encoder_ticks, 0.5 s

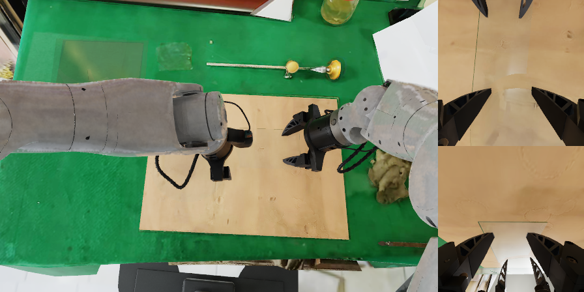R joints -157 78 84 -80 -85 34 -38, 445 -172 18, -1 51 -86, -100 -4 -1, 60. L joints -17 -79 42 -91 -90 39 -13, 410 -29 19, 8 -20 -98, -99 -14 -5, 85. Camera 190 -35 750, 31 3 -95, 8 -100 0
265,2932,3007,1141,1081,2434,1611,60,1859,1153,2521,1013,1025,2487,1904,85

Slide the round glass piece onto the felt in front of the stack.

347,2931,3000,1093,1089,2415,1571,60,1880,1213,2508,989,927,2494,1989,85
